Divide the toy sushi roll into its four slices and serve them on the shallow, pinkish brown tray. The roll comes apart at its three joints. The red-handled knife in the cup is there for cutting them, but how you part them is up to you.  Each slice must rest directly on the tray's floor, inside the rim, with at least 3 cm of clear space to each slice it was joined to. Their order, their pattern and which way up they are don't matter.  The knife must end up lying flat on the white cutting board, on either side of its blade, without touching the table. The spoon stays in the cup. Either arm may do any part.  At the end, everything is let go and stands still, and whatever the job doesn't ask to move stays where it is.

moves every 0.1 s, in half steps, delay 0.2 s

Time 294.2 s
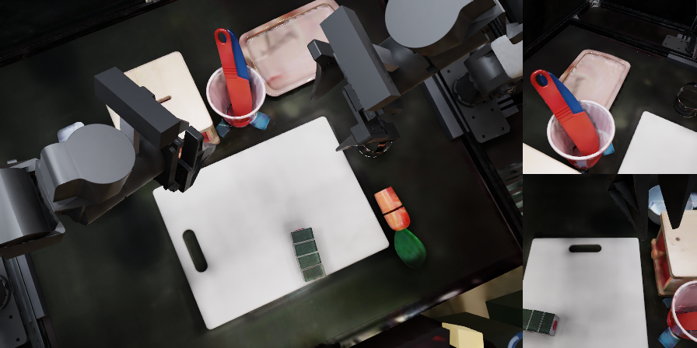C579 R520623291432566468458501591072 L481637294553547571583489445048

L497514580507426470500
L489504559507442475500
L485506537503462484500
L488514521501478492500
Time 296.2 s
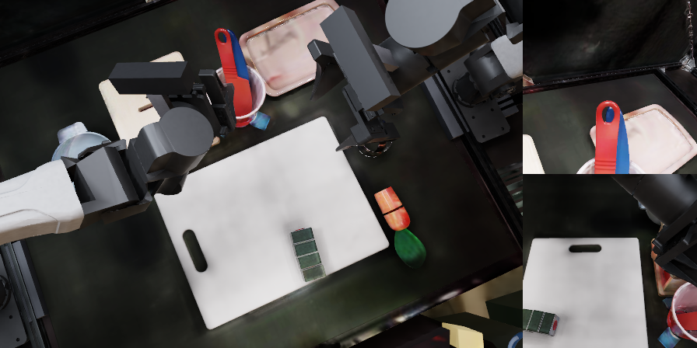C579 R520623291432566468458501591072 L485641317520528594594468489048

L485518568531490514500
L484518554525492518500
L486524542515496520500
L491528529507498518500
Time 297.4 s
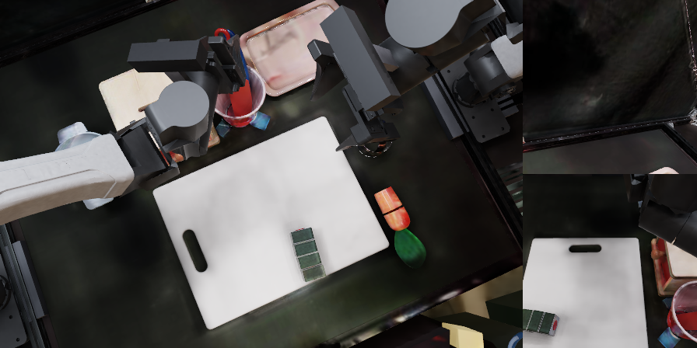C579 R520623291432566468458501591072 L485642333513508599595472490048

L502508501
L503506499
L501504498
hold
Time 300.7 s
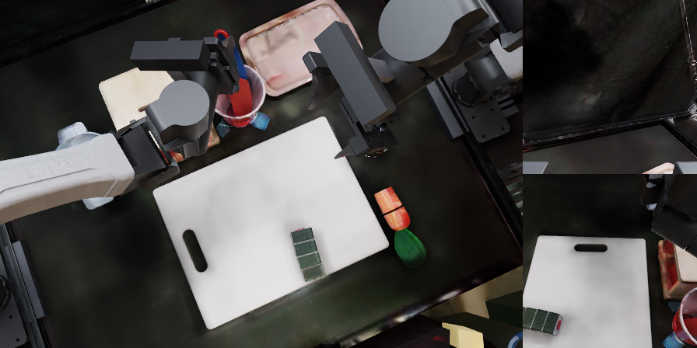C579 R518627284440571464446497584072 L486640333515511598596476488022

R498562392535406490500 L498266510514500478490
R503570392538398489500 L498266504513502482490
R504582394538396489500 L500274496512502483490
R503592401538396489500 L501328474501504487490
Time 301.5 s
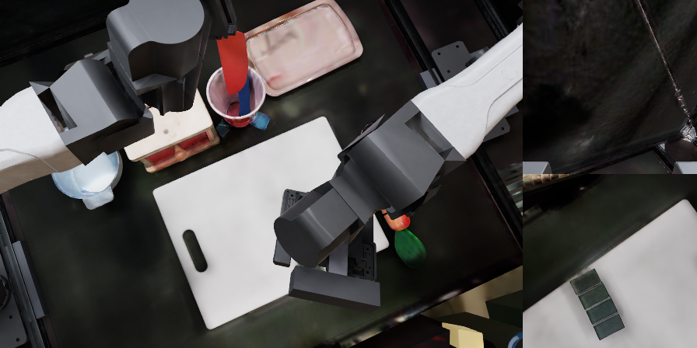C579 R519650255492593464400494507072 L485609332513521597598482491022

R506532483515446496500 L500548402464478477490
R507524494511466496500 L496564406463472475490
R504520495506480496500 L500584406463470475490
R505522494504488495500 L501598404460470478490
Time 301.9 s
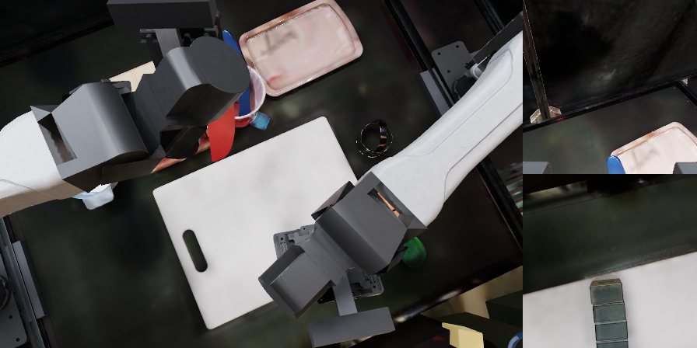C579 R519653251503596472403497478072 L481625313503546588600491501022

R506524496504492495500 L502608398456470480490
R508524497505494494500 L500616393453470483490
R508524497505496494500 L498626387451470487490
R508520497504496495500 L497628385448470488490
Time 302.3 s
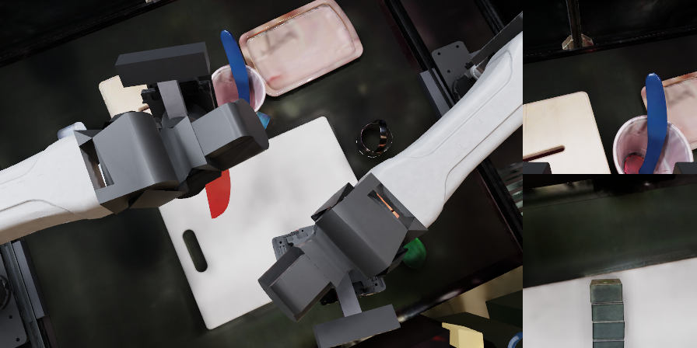C579 R519654251504596473404497474072 L476646296488568572598495520022

R505512498 L496626382448472490490
R503504499 L501610391450474489490
L506598399455476489490
L513578422465480486490
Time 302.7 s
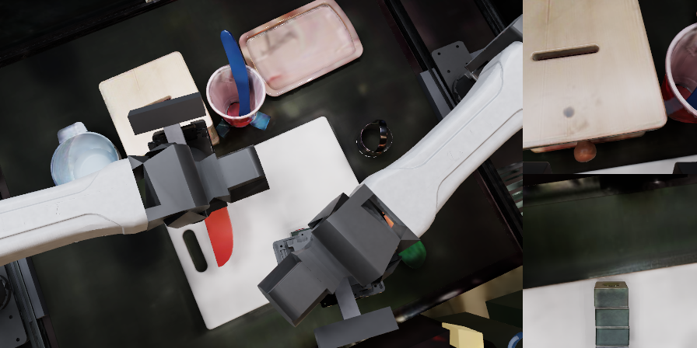C579 R520656250506596474404499472072 L473664281481582554595501532022

L519562443473484486490
L523544464484490486490
L523532478491494490490
L519518487497498492490
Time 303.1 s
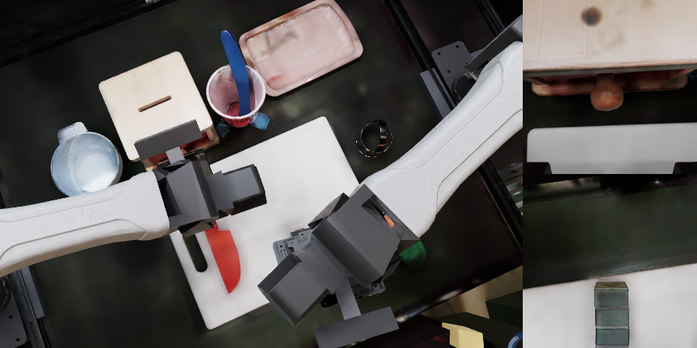C579 R520656250506596474404499472072 L473676273481590539592502540022

L517510490499500493490
L513502490
L511500490
L509498489
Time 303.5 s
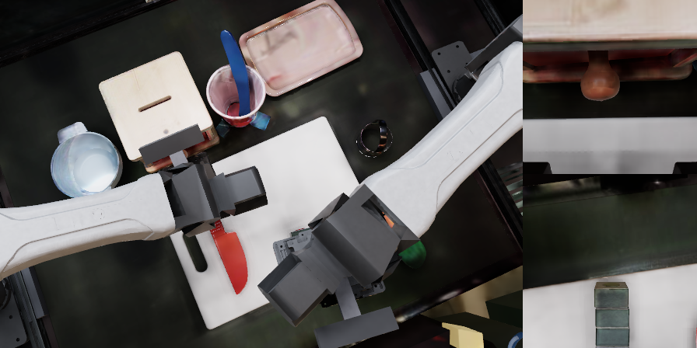C579 R520656250506596474404499472072 L475679273483591538591500541022

L509498489
L509498489
L509498489
L509498491
L506498496
L504498500
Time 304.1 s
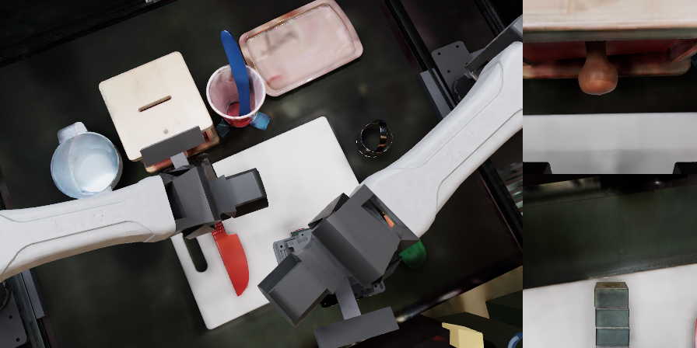C579 R520656250506596474404499472072 L476679272484591538591499541022

hold
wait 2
L502498501500500500522
R500498500 L502498501500500500522
L502498501501500498521
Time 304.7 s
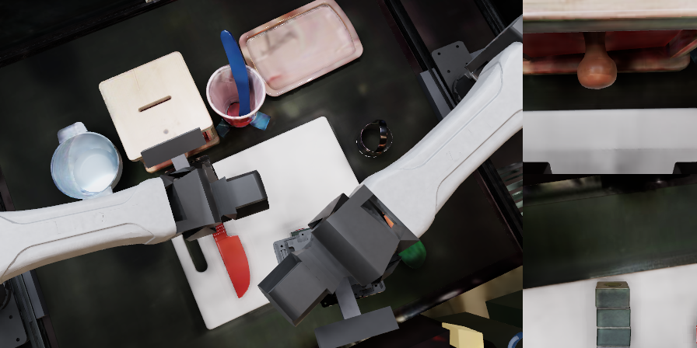C579 R520656250506596475404499472072 L476679271484591538591499541023

L502496501
R510520483502498496500 L509468500502500495500
R523544464505494494500 L517440497505502489500
R525566450505494494500 L504414477507510490500
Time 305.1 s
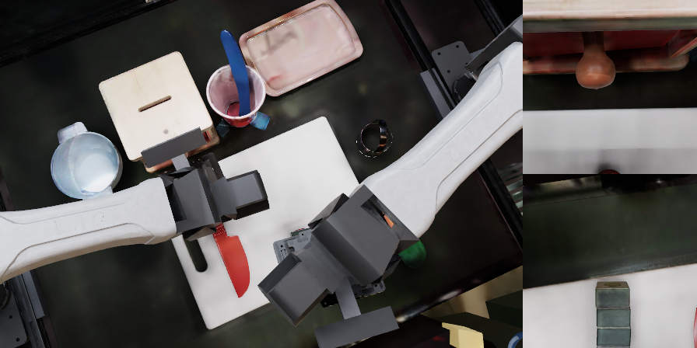C579 R520657250507597475404500471072 L476679271483591537591500541045

R523576444504496495500 L489390460509518491500
R514570458 L473374442517536490500
R510564474502506496500 L461378436526550492500
R501554483500506500500 L444388433538568493500
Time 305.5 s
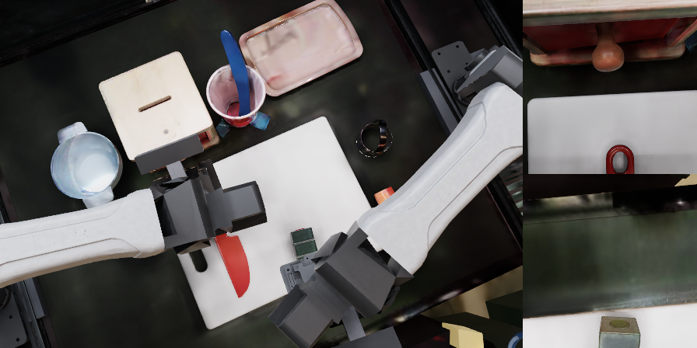C579 R523668241510597476406501467072 L475668265489591540594497534045

R497546488499506502500 L437394439547578493500
R496530489 L437384445555584490500
R497520492499504502500 L439372451559586487500
R496510494 L440366458561584486500
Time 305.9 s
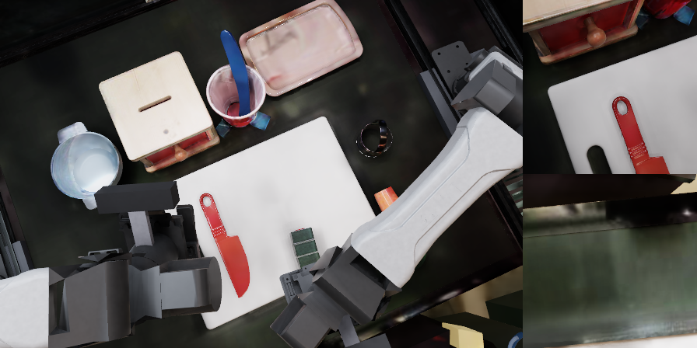C579 R523675239509596475405500468072 L468651249516582555599485493045

R499504497 L438366461563580487500
L444390477562568495500
L449416491560558503500
L461452509552540510500
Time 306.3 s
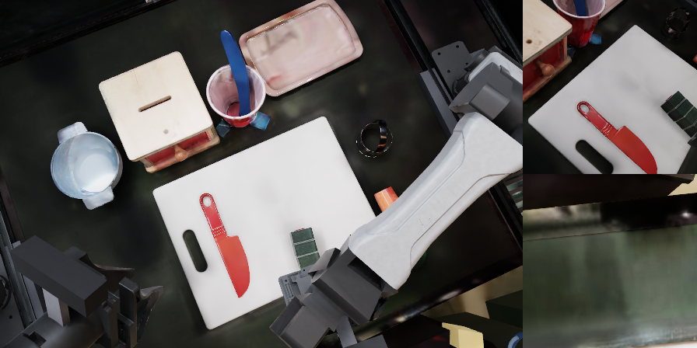C579 R523677238508596474405500469072 L460628237556559558580480443045

L468472517543526513500
L476486520530514511500
L481492518519506506500
L485494515512502503500
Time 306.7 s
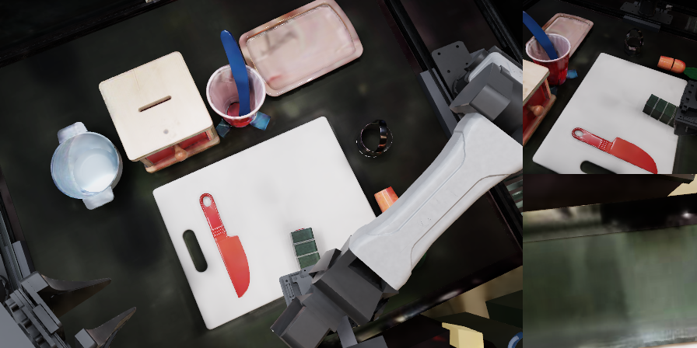C579 R523677238508596474405500470072 L457624237563552558571494430045

L487494514508500501500
L488494512507500499500
L488494512507500499500
L490496509
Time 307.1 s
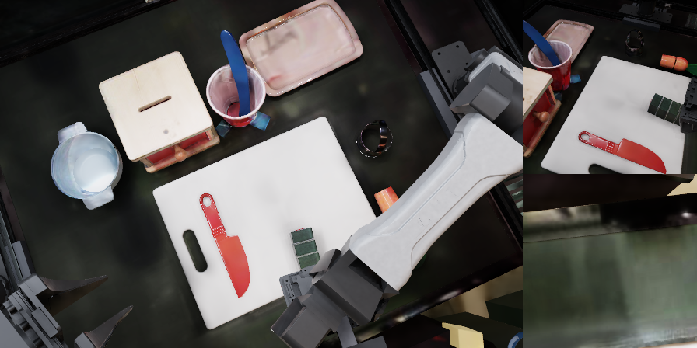C579 R523677238508596475405499470072 L456623238563551559570497428045

L495498506
L499500502
hold
hold
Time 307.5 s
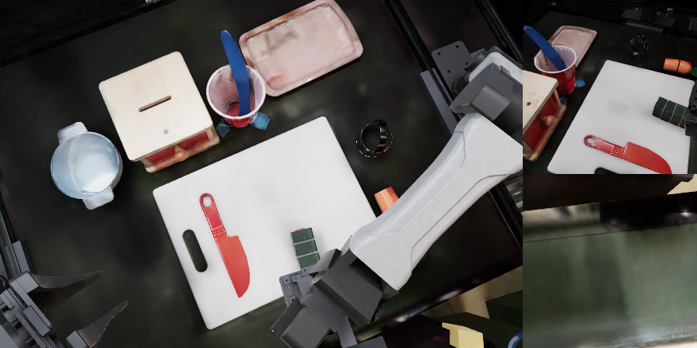C579 R523677238507596475405499470072 L456623239563549560570499428045

hold
R500502500500500500460
R498500499500500500460
R500500500500500500460
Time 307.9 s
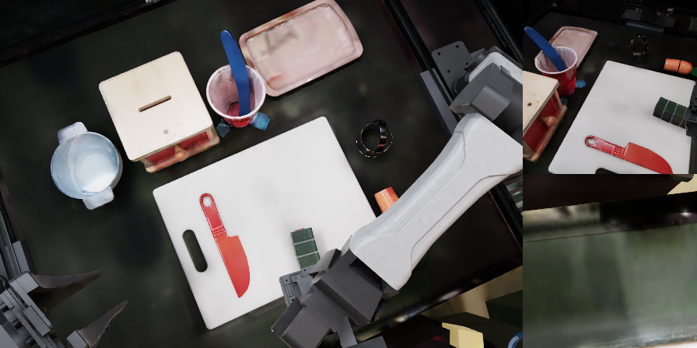C579 R523677238507596475405499470047 L456623239563549560570499428045

R500500500500500500464
R500500500500500500467
R500500500500500500467
R500500500500500500467
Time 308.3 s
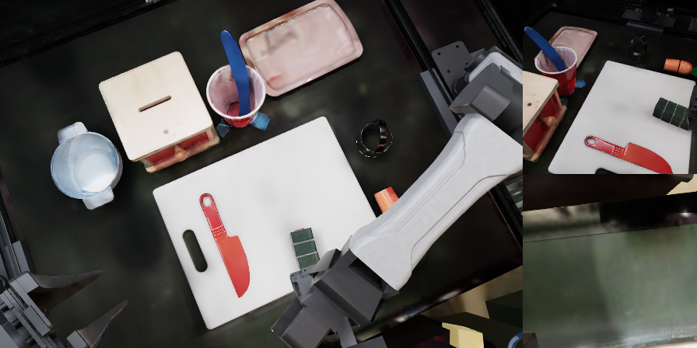C579 R523677238507596475405499470034 L456623239563549560570499428045

R507502508497500497490
R516502514494500493490
R521504512483500488490
R525504507475498482490
R526504496464498477490
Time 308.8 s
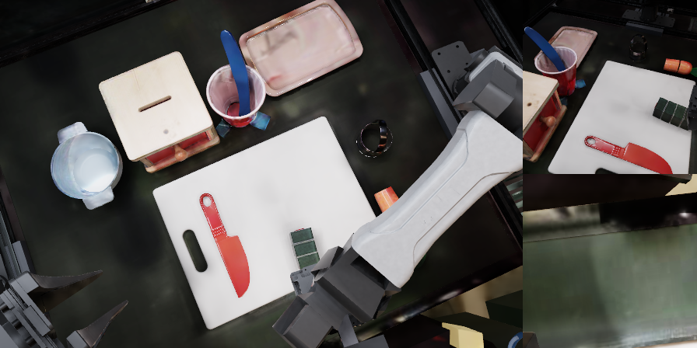C579 R523677238506596472405497470034 L456623239563549560570499428045

R524504486457496474490
R513490471453494479490
R501476463453492483490
R492448455459492493490
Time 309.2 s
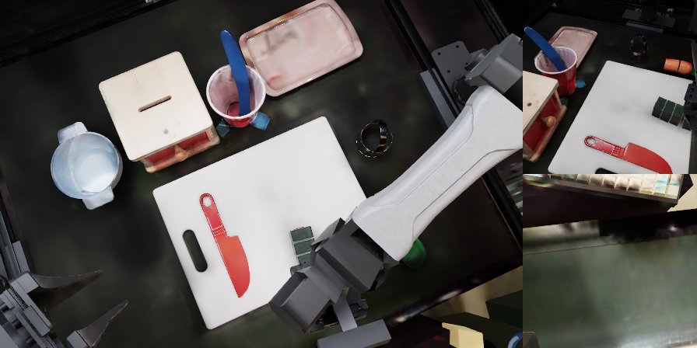C579 R523675235511586451404496472034 L456623239563549560570499428045

R486418454469492501490
R503394479488498503490
R515372500500502504490
R527376543510520502490
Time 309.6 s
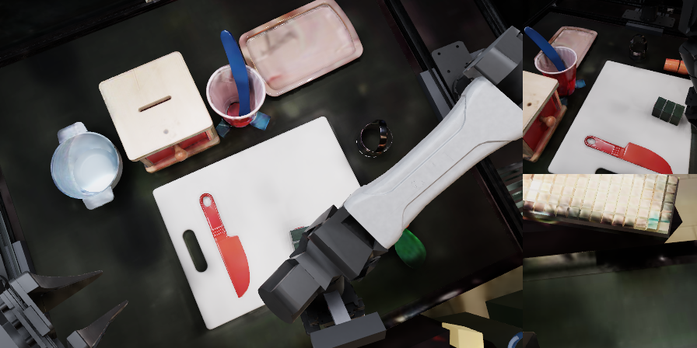C579 R523672232516581444405498470034 L456623239563549560570499428045

R526376569514536504490
R513392602510564502490
R507422637508586497490
R499456659506604492490
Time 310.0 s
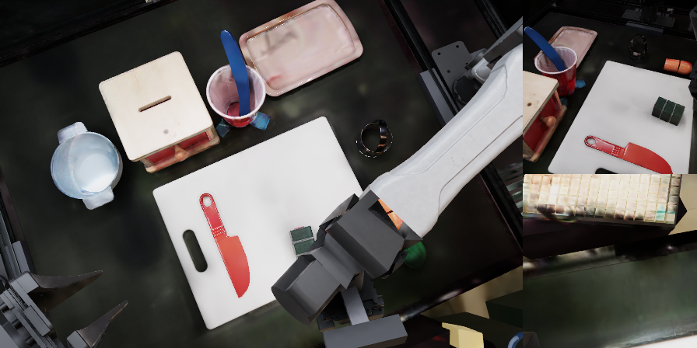C579 R530657244510586450401504487034 L456623239563549560570499428045

R492472670505616489490
R492476659503616488490
R493476644500614489490
R489478633499614493490
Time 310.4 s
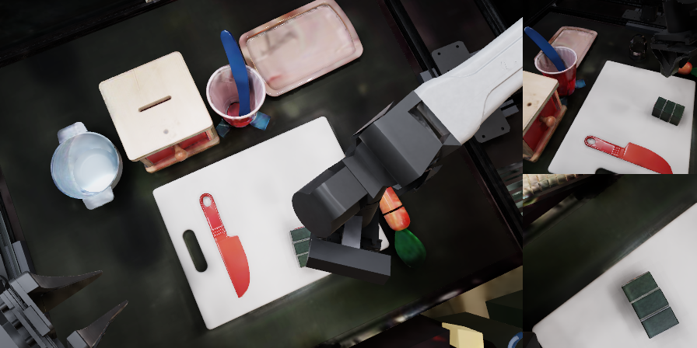C579 R530656270489589456410509542034 L456623239563549560570499428045

R489482631499614493490
R489484633499612493490
R489486633501612494490
R490488634501610494490
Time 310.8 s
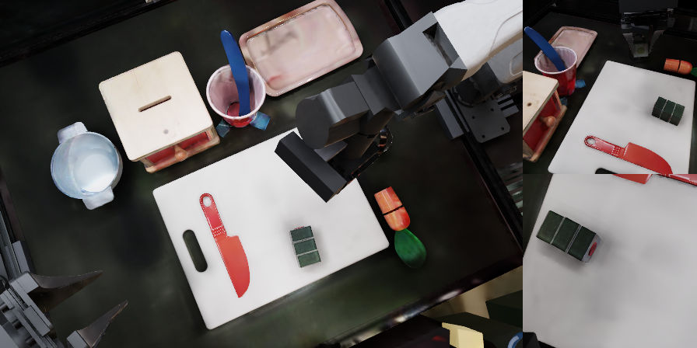C579 R528656292472591470449512585034 L456623239563549560570499428045

R495490634501610492490
R501494634501608492490
R501496634504608491490
R497504628505604489490
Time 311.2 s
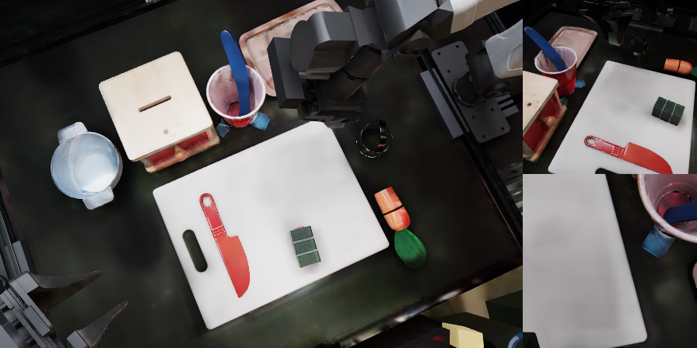C579 R527657311467594487497512599034 L456623239563549560570499428045

R489512622504602486490
R467526612504600486490
R446530605506598492490
R439534587508590497490
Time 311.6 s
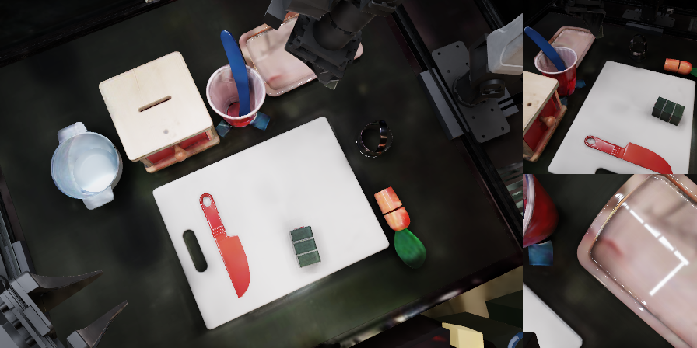C579 R527662331477597506549506587034 L456623239563549560570499428045

R441542574509586500490
R452542553507570503490
R462538540508554506490
R465524528506536511490
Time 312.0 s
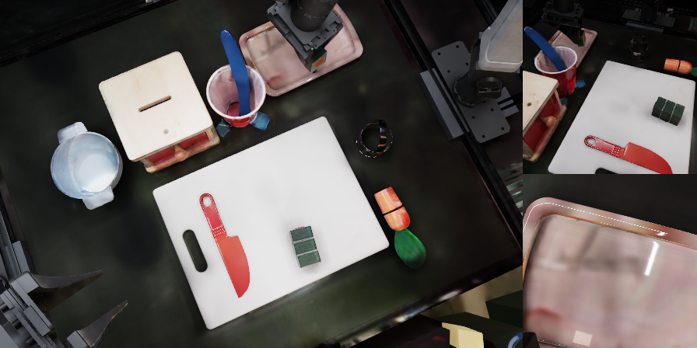C579 R520674342490598518582497558034 L456623239563549560570499428045

R468518523505522513490
R478510519504514511490
R489508515502508505490
R499506513501506503490
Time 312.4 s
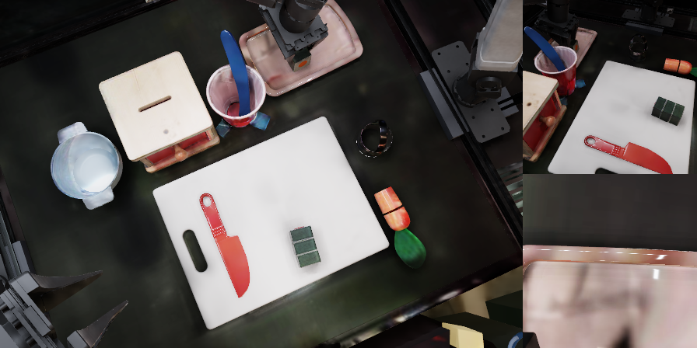C579 R515677344486597522587501549034 L456623239563549560570499428045

R500502511
R502500510
R504500511
R502500510
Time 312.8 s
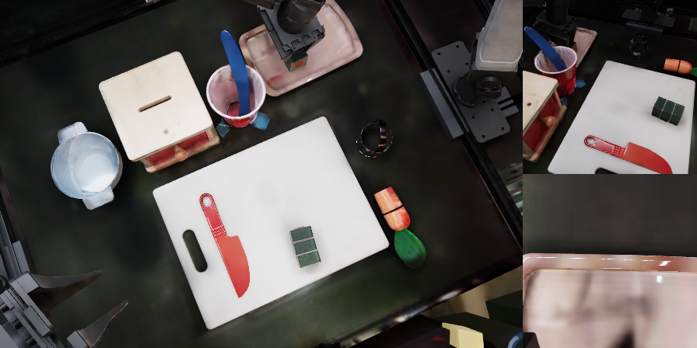C579 R515678344486596522587502549034 L456623239563549560570499428045

R502500510
R502500510
R503500508
R503500508
R503500508
R504500506
R504500506500502500525
R504500506500502500525
R504500506500502500524
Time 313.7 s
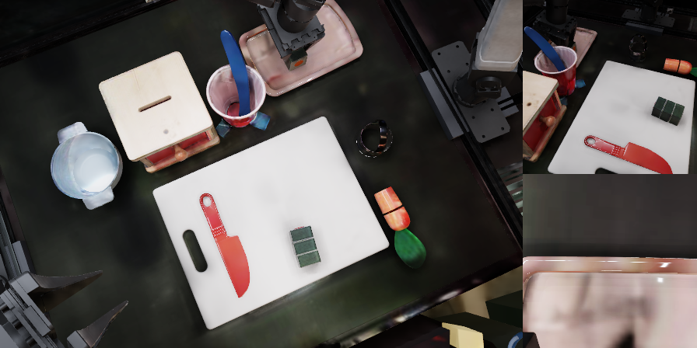C579 R514678345486596522588502548034 L456623239563549560570499428045

R499496502500502500505
R484460502502500510500
R468428503503498517500
R494410489501494512500
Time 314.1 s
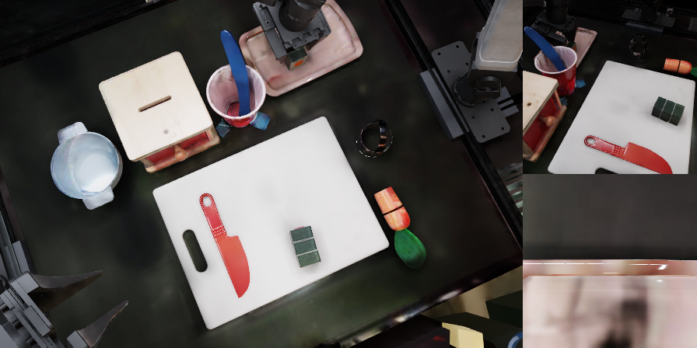C579 R515678346487596523588501547058 L456623239563549560570499428045

R511394476502488510500
R538412449502468505500
R552440429501450503500
R548470408501424503500
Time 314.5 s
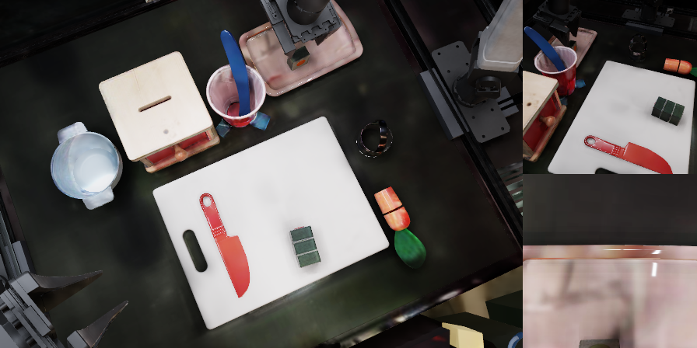C579 R521667342486596522586501552058 L456623239563549560570499428045

R543490399500408500500
R521492393499396502500
R505486391498392505500
R497480389498390505500
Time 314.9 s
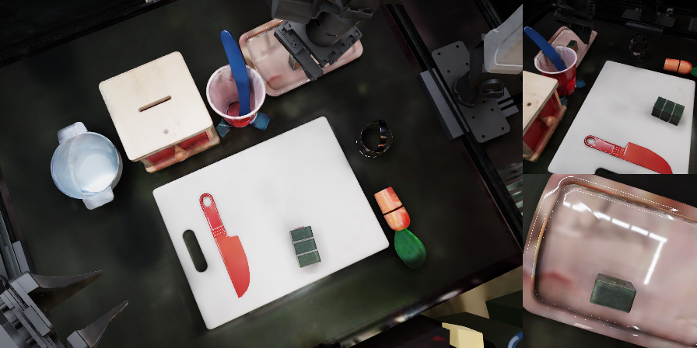C579 R527667329480596517561499579058 L456623239563549560570499428045

R497480389498390504500
R495478388498390504500
R489476388498390505500
R475472384497390507500
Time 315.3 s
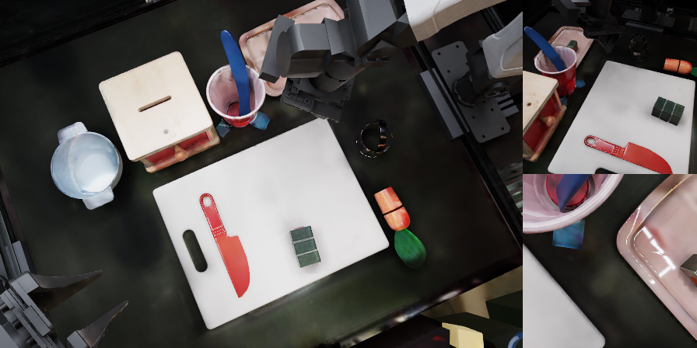C579 R529666310475597503505498600058 L456623239563549560570499428045

R468470381494390508500
R464470379494390508500
R464468379495390506500
R468470381498390505500
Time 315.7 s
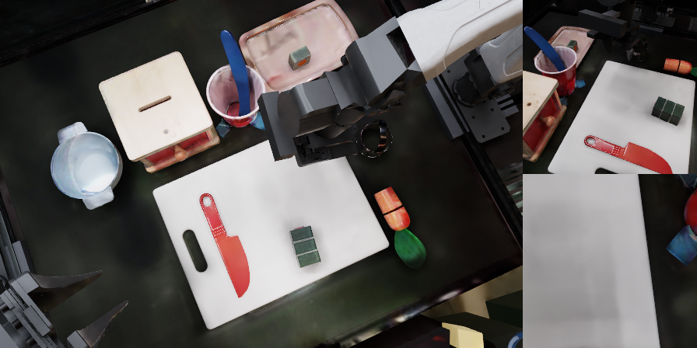C579 R525664293476596488454499589058 L456623239563549560570499428045

R473474380498388504500
R474478381498388504500
R474480381497386503500
R473476385496388505500
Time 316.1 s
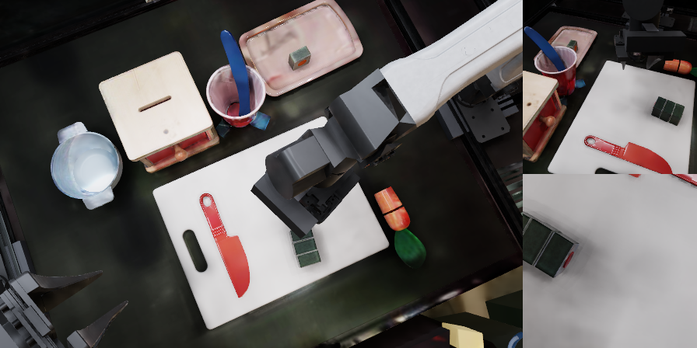C579 R522662278484597480419499558058 L456623239563549560570499428045

R470470386493388506500
R475464399492394507500
R478462411491402509500
R491470437493422506500
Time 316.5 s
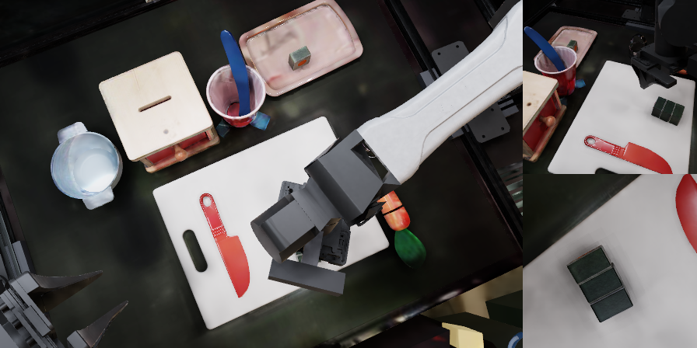C579 R518660263498597476401501510058 L456623239563549560570499428045

R498480455495438502500
R502488470496460500500
R501492474493474501500
R503490475493482501500
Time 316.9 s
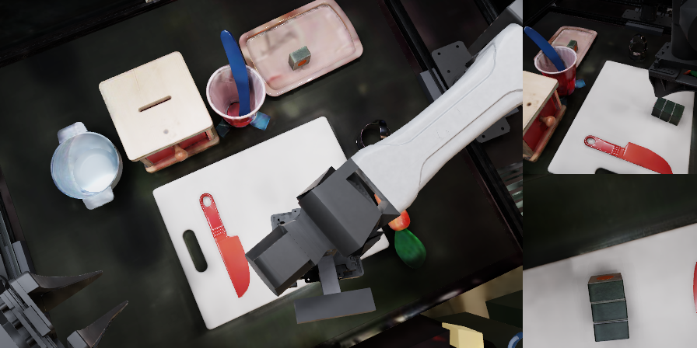C579 R517657258505597477402501480058 L456623239563549560570499428045

R504490476493486501500
R504490477493490501500
R504490477494490499500
R503490479496492500500
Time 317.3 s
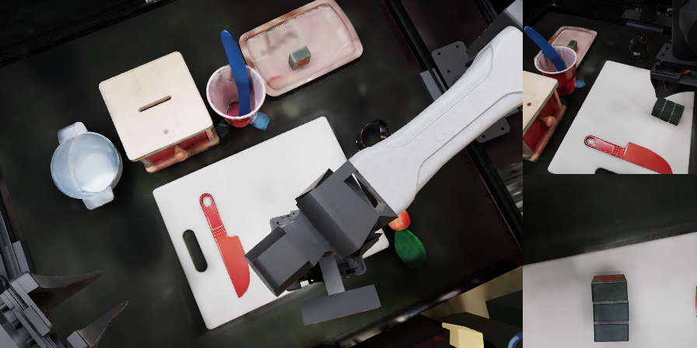C579 R517657257506597476403500475058 L456623239563549560570499428045

R502494486497494501500
R502500495
hold
hold
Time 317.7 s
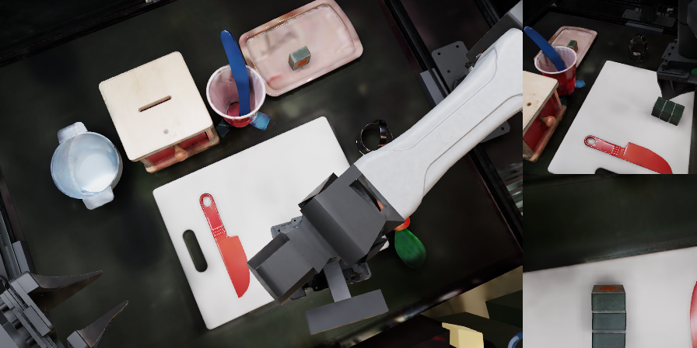C579 R517656255506596474404499472058 L456623239563549560570499428045

hold
hold
hold
hold
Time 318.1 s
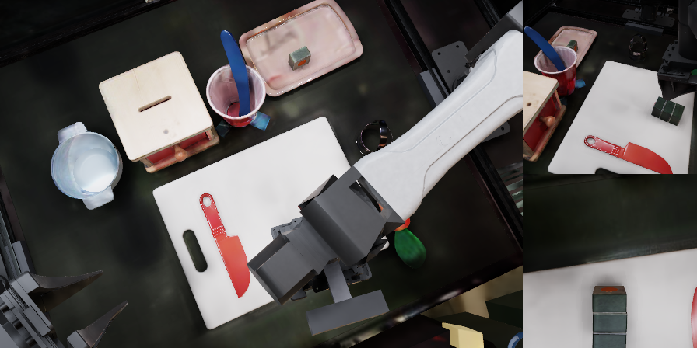C579 R517656255507596474404499472058 L456623239563549560570499428045

R515522487503498497512
R527546473505496494512
R531568459506496492507
R532582457506500492500
R524586471505506494500
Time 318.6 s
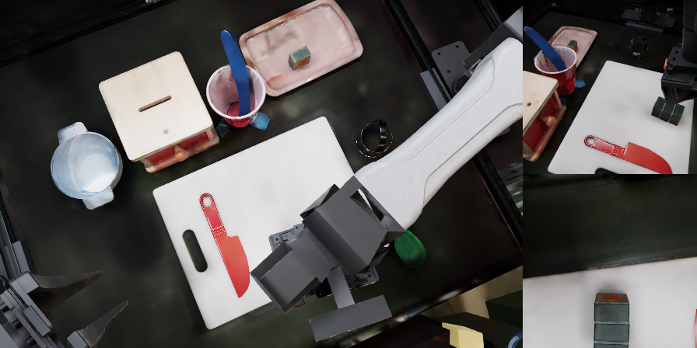C579 R519660250508596475405500468071 L456623239563549560570499428045

R519580482504510495500
R510566491503510497500
R504554495503510499500
R503540499502508501500
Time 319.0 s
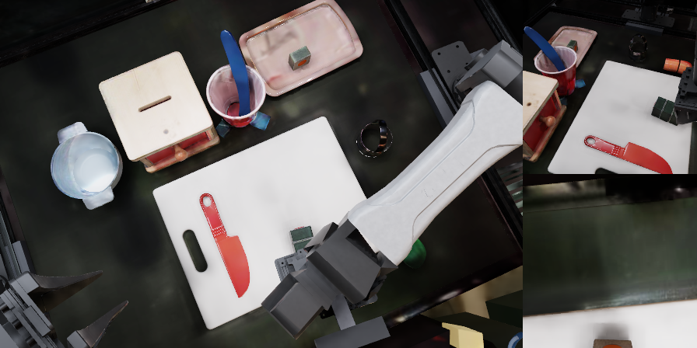C579 R521672244508596475405500469071 L456623239563549560570499428045

R503530503502506501500
R507522508
R507518508503504497500
R509516510505504498500
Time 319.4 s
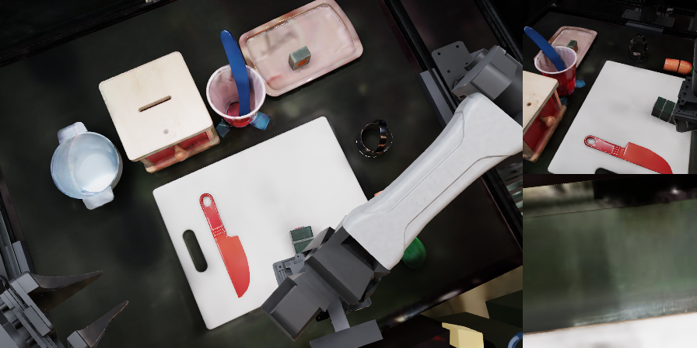C579 R520675243507596473405498470071 L456623239563549560570499428045

R509516509505504498500
R509516509505504498500
R507516510505504498500
R505514509
R503510508
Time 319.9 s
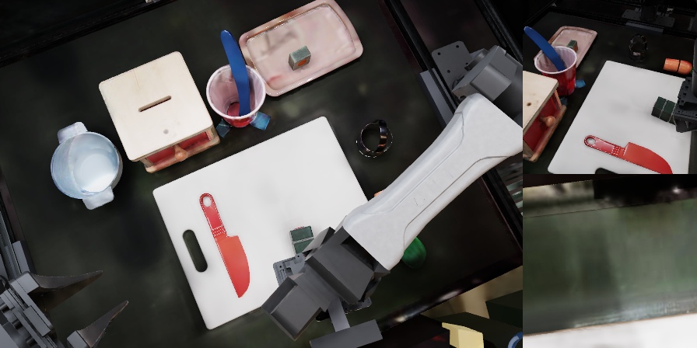C579 R520676243507596473404499471071 L456623239563549560570499428045

R501504503
R500502500
hold
hold
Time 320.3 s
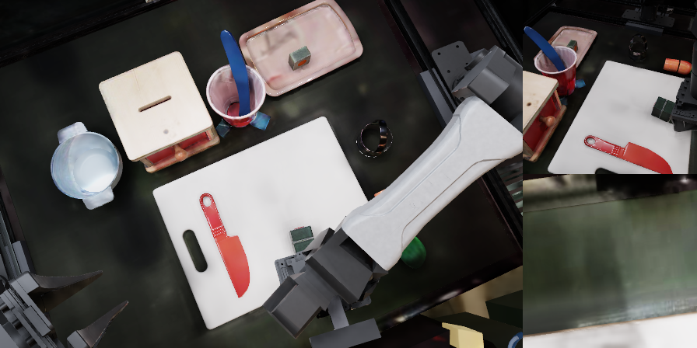C579 R521677244507597475404500472071 L456623239563549560570499428045

hold
R500500500498500499460
R500500500498500499460
R500498500498500499460
R502498501500500500465
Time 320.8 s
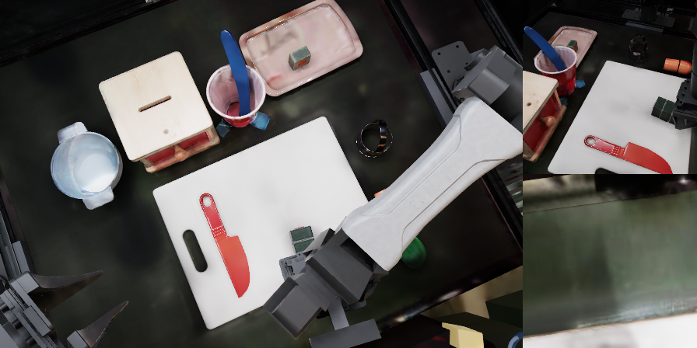C579 R521677244507597475404499472035 L456623239563549560570499428045

R500498500500500500467
R500498500500500500467
R500498500500500500467
R510500507495500496490
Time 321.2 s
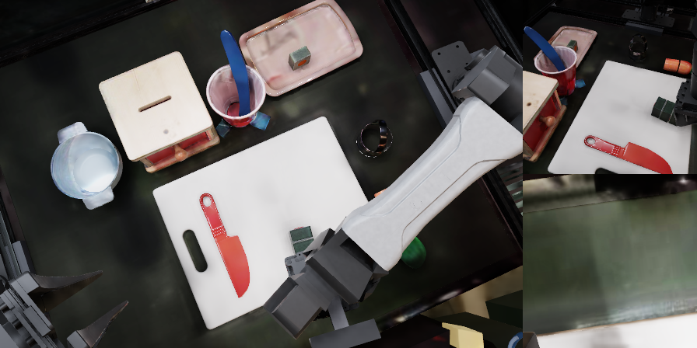C579 R521677244507596475404499472034 L456623239563549560570499428045

R518500513492500494490
R524502511481498489490
R527504503472498483490
R524502491461498478490
R520500480453496477490
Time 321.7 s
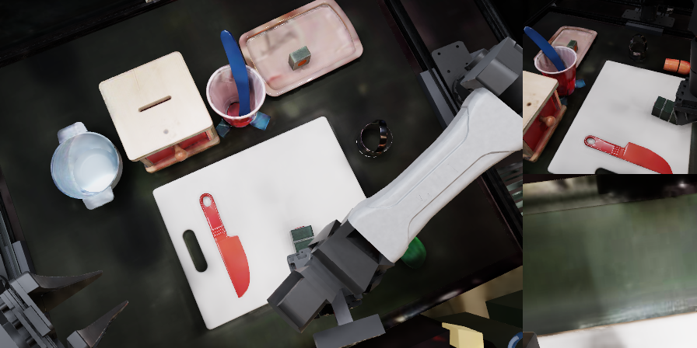C579 R521677244506594468404496472034 L456623239563549560570499428045

R506482463449494482490
R491462452449492491490
R486430452463492499490
R486400459475492506490
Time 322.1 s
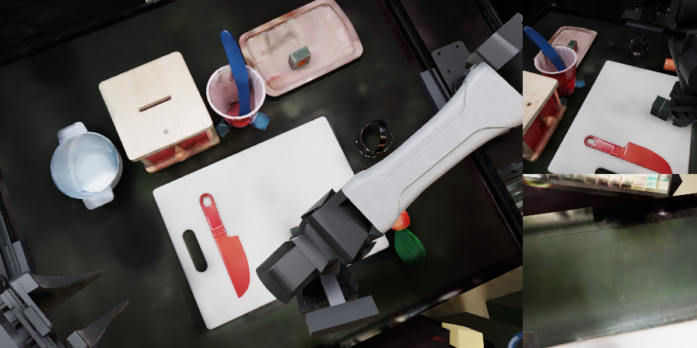C579 R520675240511583446403496474034 L456623239563549560570499428045

R499368482492500507490
R511344500504508511490
R521352547512532503490
R518364576514552502490
